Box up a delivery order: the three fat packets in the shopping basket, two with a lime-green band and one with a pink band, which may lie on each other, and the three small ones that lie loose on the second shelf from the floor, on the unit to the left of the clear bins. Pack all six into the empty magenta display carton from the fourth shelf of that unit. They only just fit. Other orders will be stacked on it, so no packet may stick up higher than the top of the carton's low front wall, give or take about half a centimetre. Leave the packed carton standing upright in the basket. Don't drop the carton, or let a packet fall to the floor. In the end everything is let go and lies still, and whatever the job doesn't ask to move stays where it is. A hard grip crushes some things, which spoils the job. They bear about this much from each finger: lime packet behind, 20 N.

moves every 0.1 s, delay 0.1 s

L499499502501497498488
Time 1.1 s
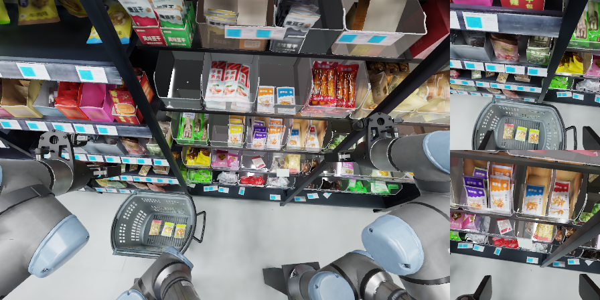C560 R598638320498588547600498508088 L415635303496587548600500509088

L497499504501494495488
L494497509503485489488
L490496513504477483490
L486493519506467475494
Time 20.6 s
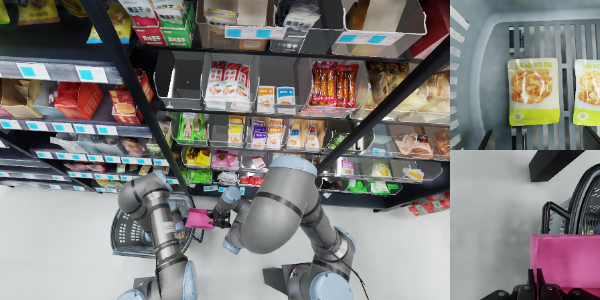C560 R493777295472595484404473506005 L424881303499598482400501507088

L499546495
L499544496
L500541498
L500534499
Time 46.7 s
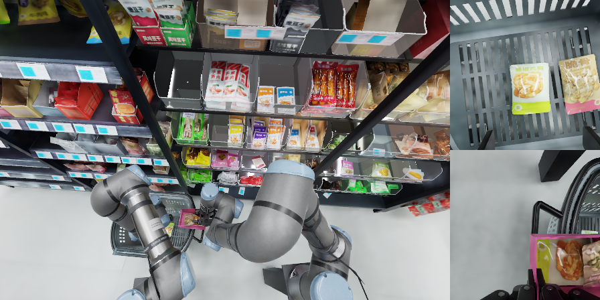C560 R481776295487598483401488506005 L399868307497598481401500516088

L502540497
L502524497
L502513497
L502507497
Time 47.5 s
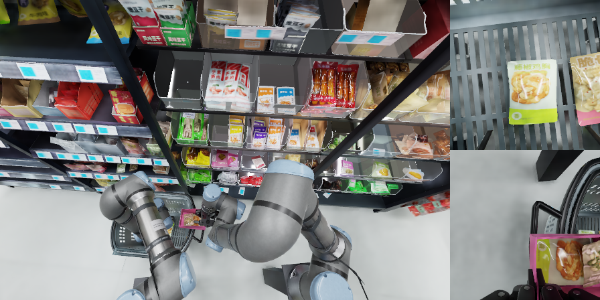C560 R482776295486598483401486506005 L400878306497598481401500515088

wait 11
L500506499
L500511499
L500524497500501499500
L500536495
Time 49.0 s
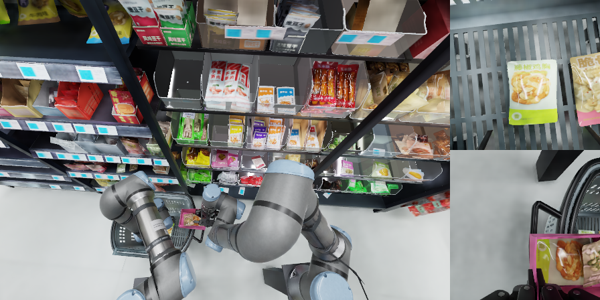C560 R482776295486598483401487506005 L399879306497598481401500515088

L500544494500501498500
L500548494
L500546495
L501543496
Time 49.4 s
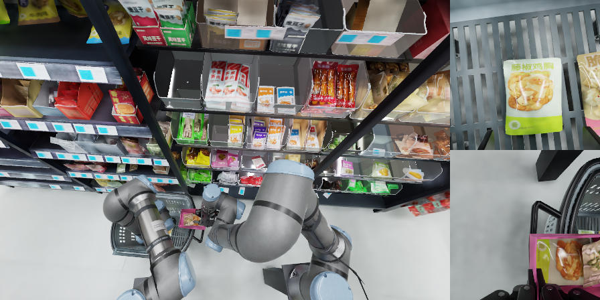C560 R482776295486598483401486505005 L399889305498598481401501516088

L501535497
L502529498
L502520498
L502513498
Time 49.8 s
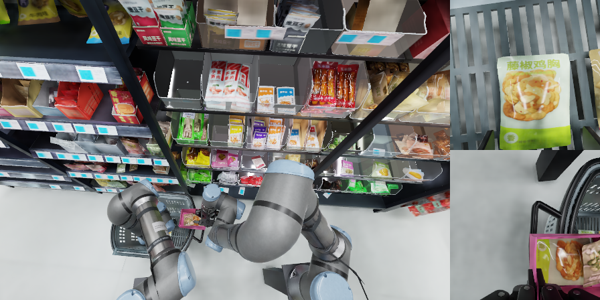C560 R482776295486598483401487506005 L399897305498598481401501516088

L501508498500500499488
L501505499500500499488
L501503499500500499488
hold
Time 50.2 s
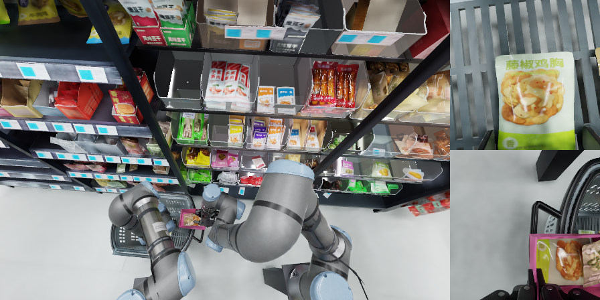C560 R482776295486598483401487506005 L399899305499598481401502516081

L501500499500500500495
L500500500
hold
hold
hold
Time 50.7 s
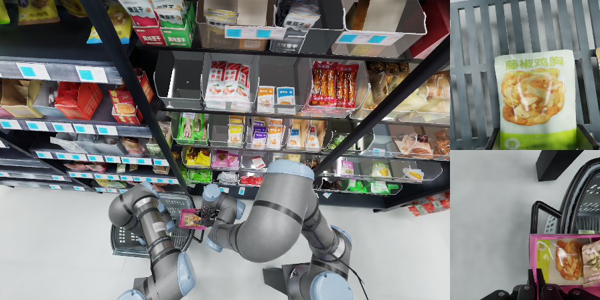C560 R482776295486598483401487506005 L399899305499598482401502516076

L500499499
L501498499
L501497499
L501496499
L501495499
L501495499
L500495500
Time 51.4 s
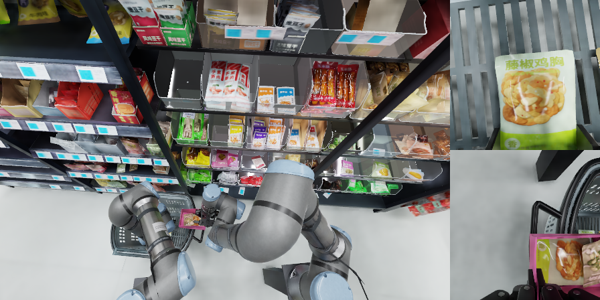C560 R482776295486598483401487506005 L399899305499598481401502516076

L499496501
L499496502
L499497502
L499497502
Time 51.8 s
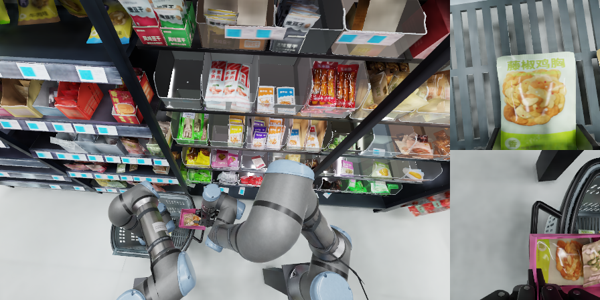C560 R482776295486598483401487506005 L399898305499598481401502516076

L499498502
hold
hold
hold
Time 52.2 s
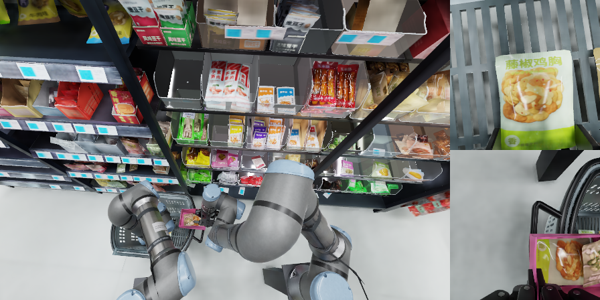C560 R482776295486598483401487506005 L399897305499598482401502516076

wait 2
L500492499
L500483499
L500474499
L500469500
L500475500
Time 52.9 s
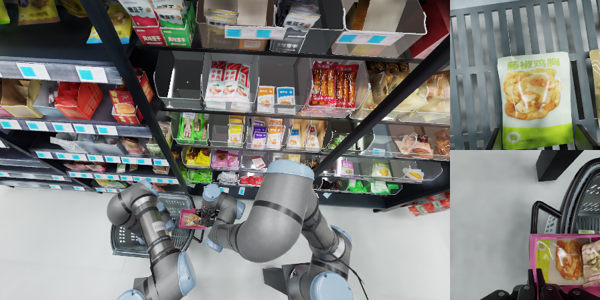C560 R482776295486598483401487506005 L399893305499598481401502516076

L500482500
L500490500
L500495500
L500497500
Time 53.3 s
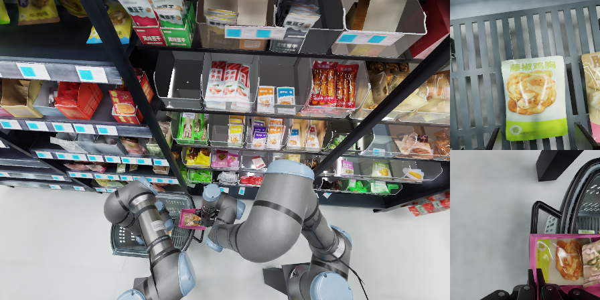C560 R482776295486598483401487506005 L399889305499598481401502516076

hold
hold
hold
hold
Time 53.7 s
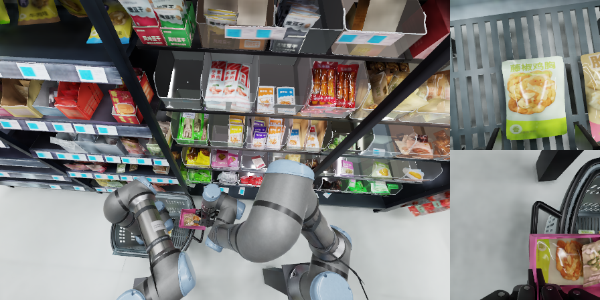C560 R482776295486598483401487506005 L399889305499598481401502516076

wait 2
L500501500500500500512
L500501500500500500512
L500501500500500500512
L500501500500500500512
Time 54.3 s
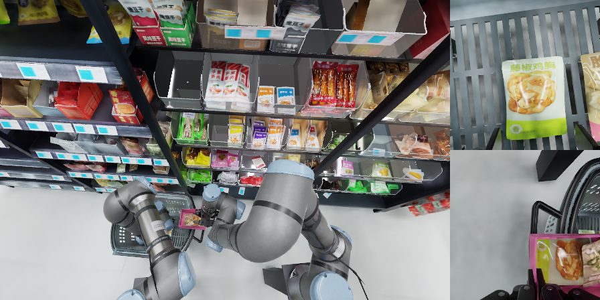C560 R482776295486598483401487506005 L399889305499598481401502516083

L500501500500500500505
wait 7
L500505499
L499511499499498500500
L499520498
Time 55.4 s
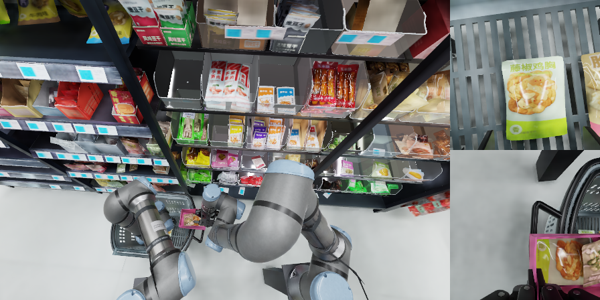C560 R482776295486598483401487506005 L399890305499598481401502516088

L499526498499496501500
L499527498499497501500
L499525499
L499518499
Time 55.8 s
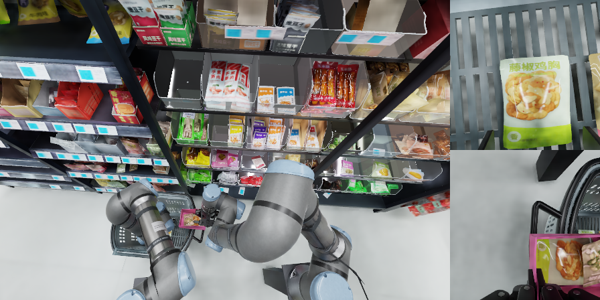C560 R482776295486598483401487506005 L399895304499598481401502514088

L500511500
L500506500500500500489
L500503500500500500489
L500501500500500500489
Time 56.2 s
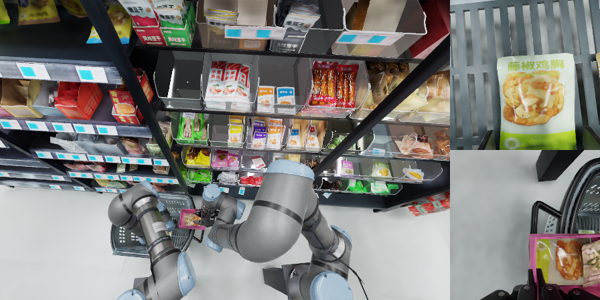C560 R482776295486598483401487506005 L399898304499598480401501513088

hold
L500500500500500500495
hold
hold
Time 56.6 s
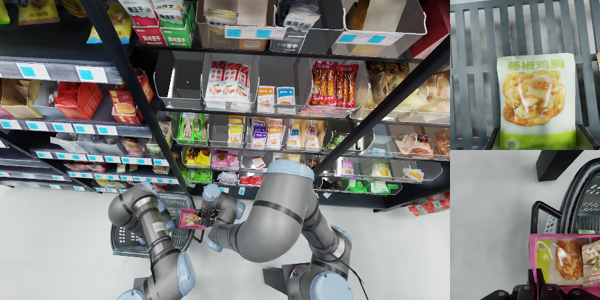C560 R482776295486598483401487506005 L399899304499598480401501513077

hold
hold
hold
hold
hold
hold
hold
hold
hold
L500500500
L500501500
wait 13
L500500500500500500509
L500500500500500500509
L500500500500500500509
L500500500500500500509
hold
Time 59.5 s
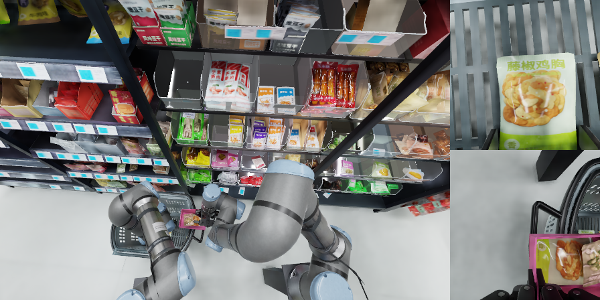C560 R482776295486598483401487506005 L399899304499598480401501513086

hold
hold
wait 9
L500500501500500500490
L500500501500500500490
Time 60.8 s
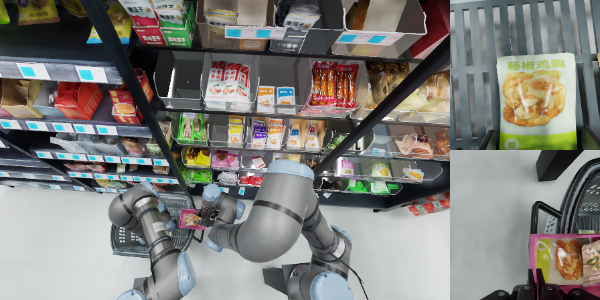C560 R482776295486598483401487506005 L399899304499598480401501513086

L500500501500500500490
hold
L499496501
L499491500
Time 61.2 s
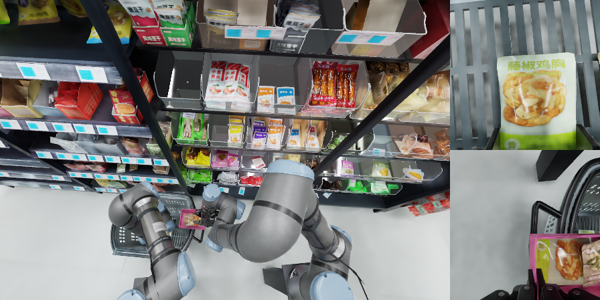C560 R482776295486598483401487506005 L399899304499598480401502513076

L499482500
L499474500
L499473500
L499474500
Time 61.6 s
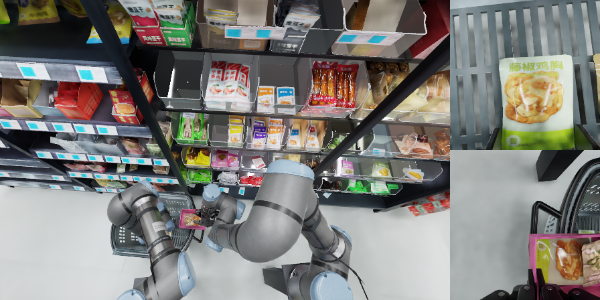C560 R482776295486598483401487506005 L399894304499598480401502513076

L499481500
L499487500
L499493500
L499496500
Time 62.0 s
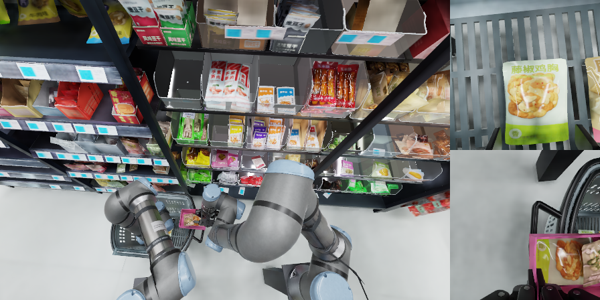C560 R482776295486598483401487506005 L399890304499598480401502513076

L499498500
hold
hold
hold
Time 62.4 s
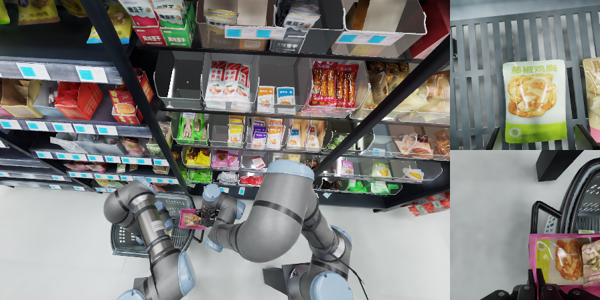C560 R482776295486598483401487506005 L399889304499598480401501513076

hold
L501502500500500500511
L501502500500500500511
L501507500500500500511
L501512499500500500511
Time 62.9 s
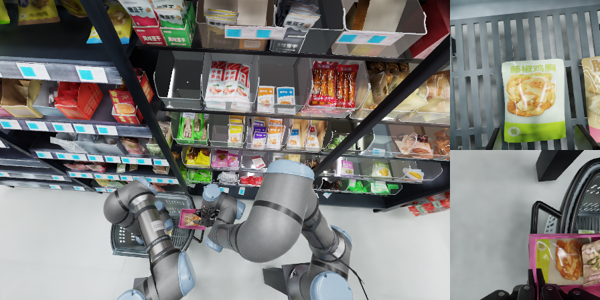C560 R482776295486598483401487506005 L399890305499598480401501513082

L501520500500500500505
L501525500
L501525500
L501523499
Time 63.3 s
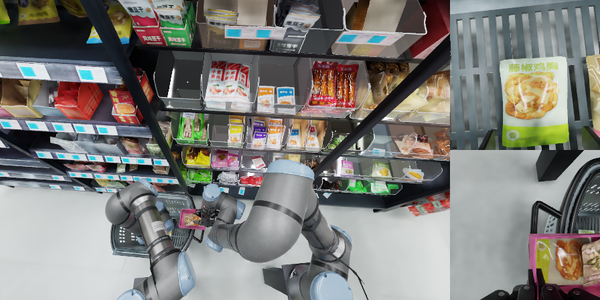C560 R482776295486598483401487506005 L399894305499598481401501513087

L501517499
L501511499
L501506499
L501503499
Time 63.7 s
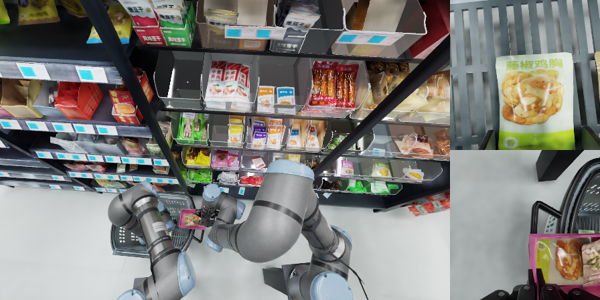C560 R482776295486598483401487506005 L399898305499598481401501513087

hold
hold
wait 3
L500499500499500499493
L500498500499500498493
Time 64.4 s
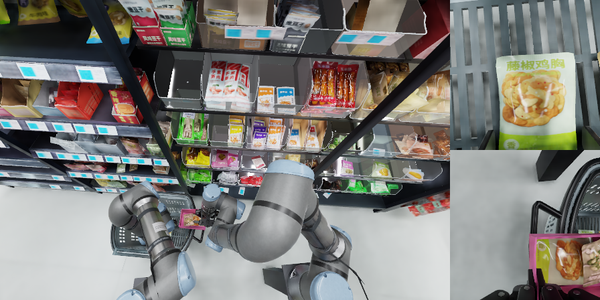C560 R482776295486598483401487506005 L399899304499598480401501513087

L500498500499500498493
L499498502
L499498502
hold
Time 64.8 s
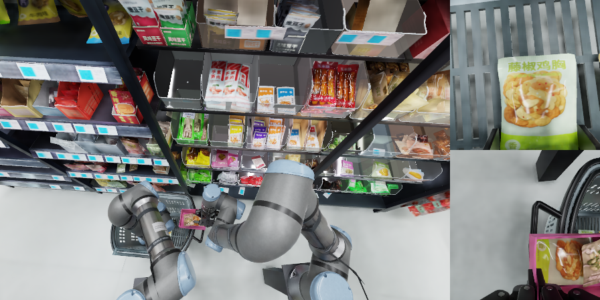C560 R482776295486598483401487506005 L399898304500598479401503513080

hold
hold
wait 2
L500501499500499500507
L500501499500499500507
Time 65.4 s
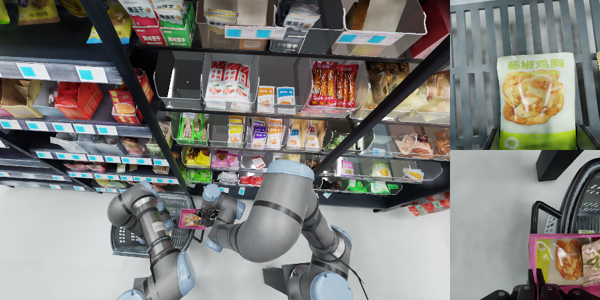C560 R482776295486598483401487506005 L399898305501598480401503513080

L500501499500499500507
L500501499500500500507
hold
hold
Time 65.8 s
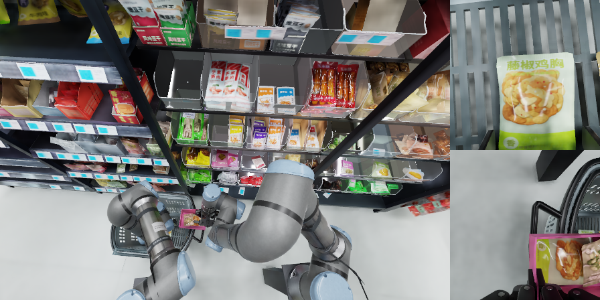C560 R482776295486598483401487506005 L399898304501598480401503513087

hold
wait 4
L500500500500500500489
L500500500500500500489
L500500500500500500489
